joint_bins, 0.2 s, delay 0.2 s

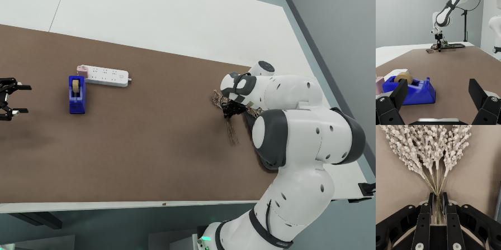R joints 33 16 -44 -127 17 138 -22, 539 -498 13, -1 0 -100, 0 -100 0, 20. L joints 21 16 -4 -137 -76 83 157, 455 305 127, 11 -99 0, -99 -11 -8, 88. Camera -36 -5 851, 49 -27 -82, -8 -96 27

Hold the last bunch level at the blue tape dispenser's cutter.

136 110 120 133 107 111 143 1 128 128 128 128 128 128 128 254
